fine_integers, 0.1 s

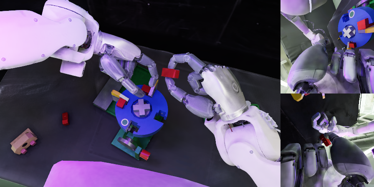R 437 0 343, 19 95 -24, -91 7 -41, 15, tips -42 -82 196, -38 -103 196, -21 -75 99, -2 -79 92, 15 -87 82. L 413 49 290, -57 -58 -58, 81 -29 -51, 41, tips -49 73 199, -48 122 200, -20 75 102, 0 77 96, 19 83 84. Camera 187 3 796, 38 9 -92, 24 -97 0
43714,-34,34325,-14681,11451,6616,1473,-4162,-8160,19592,-3821,-10284,19599,-2098,-7528,9893,-217,-7884,9249,1477,-8697,8162,41323,4921,29003,20299,18424,-14213,4054,-4934,7259,19896,-4758,12250,19984,-1968,7469,10204,42,7654,9563,1873,8310,8443

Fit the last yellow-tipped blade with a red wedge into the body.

42903,658,35122,-13565,10459,6950,0,-4183,-8129,19612,-3820,-10284,19598,-2098,-7528,9893,-215,-7882,9250,1471,-8706,8155,40717,5408,29921,18672,18060,-15974,4288,-4890,7340,19875,-4757,12248,19983,-1975,7479,10193,32,7669,9546,1873,8310,8443
